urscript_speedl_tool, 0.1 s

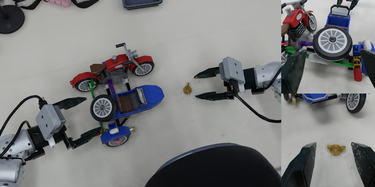R 146 637 252, -91 42 0, 0 -1 100, 47. L -115 596 167, 83 26 49, 51 0 -86, 74. Camera 684, 0 94 34, 100 0 0

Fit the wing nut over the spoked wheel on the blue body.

speedl(in_tool([-0.036, 0.011, 0.011, -0.12, -0.19, 0.08]), a=5) # right
rq_move(110) # right
speedl(in_tool([0.000, 0.000, 0.000, 0.00, 0.00, 0.00]), a=5) # left
rq_move(24) # left
